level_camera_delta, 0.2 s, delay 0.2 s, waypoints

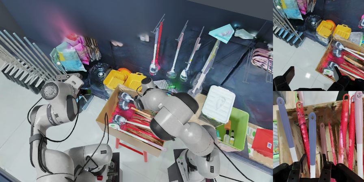R 129 1217 559, 25 96 -12, -54 4 -84, 39. L -349 843 488, -1 88 48, 100 -3 8, 88. Camera 1988, -2 86 51, 100 2 0

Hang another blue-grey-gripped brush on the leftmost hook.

R522531498505498496497
